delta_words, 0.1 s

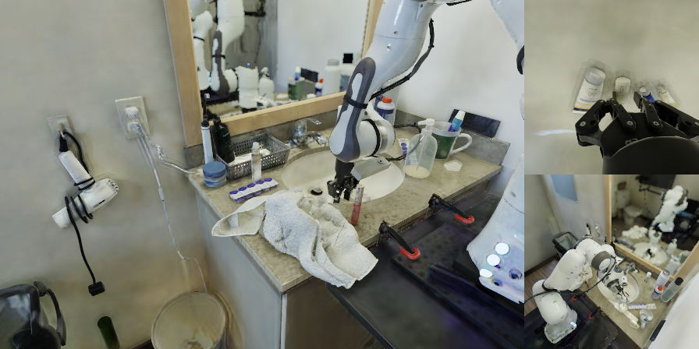R 265 617 858, -1 100 0, -84 0 -55, 45. Camera 503, -1 51 86, 100 1 0

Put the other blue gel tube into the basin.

R left 3 up 4 away 4 tipright 1 close 1
